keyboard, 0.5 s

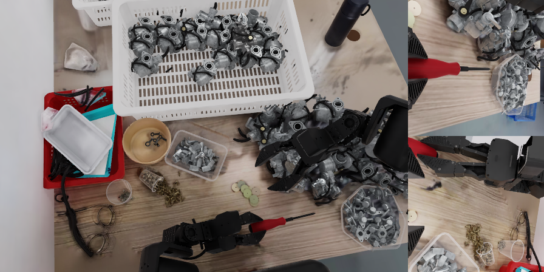R 156 824 194, -61 73 -30, -44 1 90, 59. L 146 927 77, 77 62 18, 23 0 -97, 24. Camera 999, 0 94 34, 100 0 0

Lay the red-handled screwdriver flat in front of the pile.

R> a8 r9 w20 q2 j1 L> d39 f23 s15 e5 x24
